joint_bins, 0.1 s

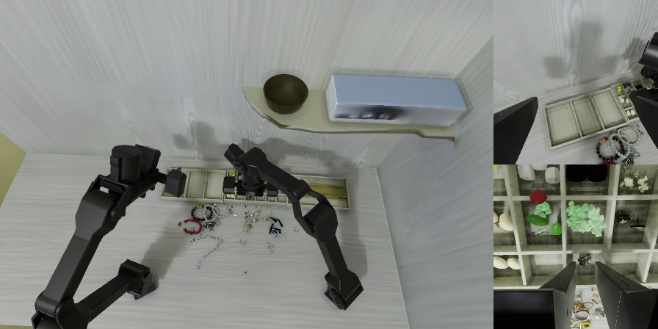R joints -5 129 105 -67 0 44, 314 -20 35, -2 -2 -100, -2 -100 2, 17. L joints 42 57 68 -49 0 1, 281 226 295, 75 -23 -62, -30 -95 -1, 86. Camera -91 -5 986, 49 0 -87, 4 -100 2

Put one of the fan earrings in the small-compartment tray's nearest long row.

128 125 130 122 129 114 56 128 128 128 128 128 128 255
